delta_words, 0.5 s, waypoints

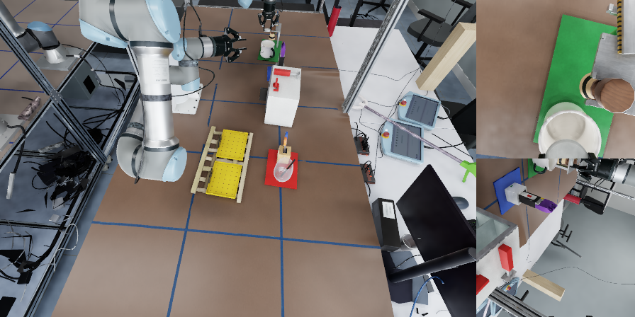R 30 590 1021, 81 23 54, -5 -89 46, 33. L 204 827 1621, 1 100 -4, 100 -1 5, 43. Camera 1014, 1 82 57, 100 -1 0

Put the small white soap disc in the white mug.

R open 1 L right 10 down 2 near 18 tipaway 2 ccw 2 tipleft 1 close 40
